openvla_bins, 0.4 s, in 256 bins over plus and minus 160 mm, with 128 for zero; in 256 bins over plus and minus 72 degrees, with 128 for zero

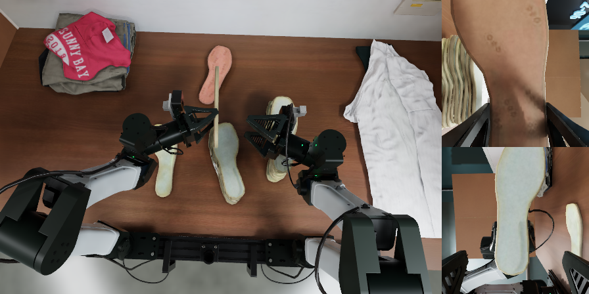R 73 -46 644, -90 -41 15, 0 34 94, 94. L -20 -74 653, 92 -37 14, 0 -34 -94, 54. Camera 810, 0 -31 -95

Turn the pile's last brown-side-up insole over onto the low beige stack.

90 138 120 127 122 122 252 128 128 128 128 128 128 130
